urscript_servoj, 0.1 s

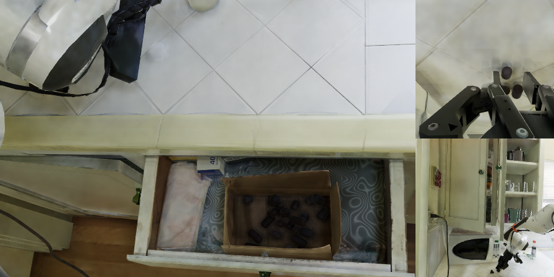R joints -12 31 0 -103 51 132 -112, 683 -40 30, 26 53 -81, -89 45 1, 33. Camera 174 -311 711, 38 11 -92, -35 -90 -26
servoj([-0.2167, 0.5357, -0.0013, -1.8013, 0.8866, 2.3017, -1.9545])
rq_move(159)

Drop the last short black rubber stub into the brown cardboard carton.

servoj([-0.2115, 0.5558, -0.0020, -1.7859, 0.8910, 2.3096, -1.9551])
